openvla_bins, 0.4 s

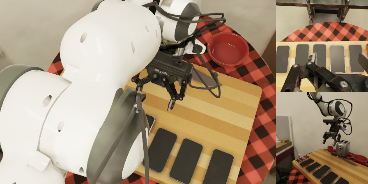R 41 33 940, -24 85 47, -91 -36 20, 88. Camera 1146, 0 -48 -88

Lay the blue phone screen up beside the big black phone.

128 128 128 128 128 128 255
